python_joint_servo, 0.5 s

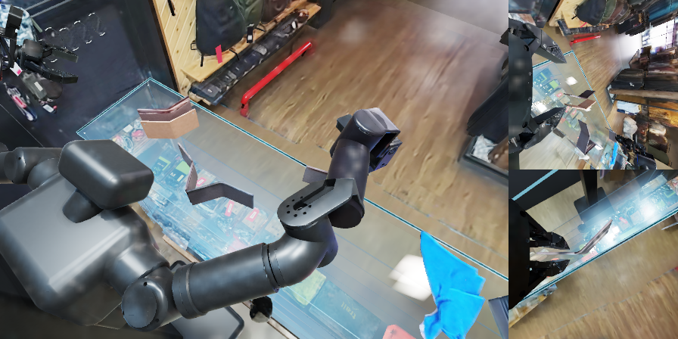R joints 59 -145 -52 -65 -40 43 75, 580 -346 98, 0 0 -100, 91 -41 0, 25. L joints 41 55 96 -118 24 65 -95, 269 539 255, 68 -42 -60, -51 -86 2, 103. Camera 48 -411 890, 40 35 -84, 66 -75 0
right.servo_j([1.030, -2.532, -0.902, -1.126, -0.698, 0.743, 1.316])
right.gripper.move(0.025)
left.servo_j([0.721, 0.964, 1.682, -2.067, 0.421, 1.133, -1.651])
left.gripper.move(0.103)

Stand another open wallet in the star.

right.servo_j([1.064, -2.520, -0.912, -1.147, -0.708, 0.751, 1.273])
right.gripper.move(0.000)
